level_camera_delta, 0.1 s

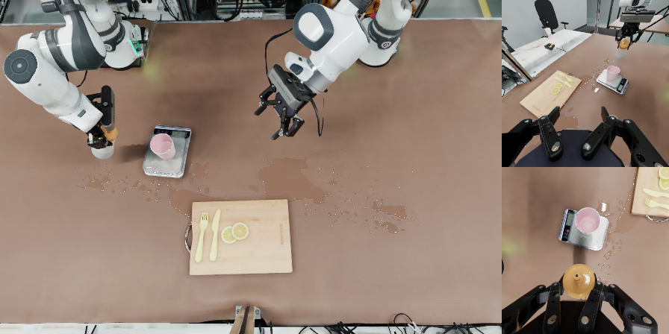R -461 840 402, 3 100 3, 17 2 -99, 52. L 26 779 399, -63 68 -37, -51 0 86, 85. Camera 1036, -2 94 33, 100 2 0

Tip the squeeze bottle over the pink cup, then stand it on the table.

R444489501502515456460 L500500500
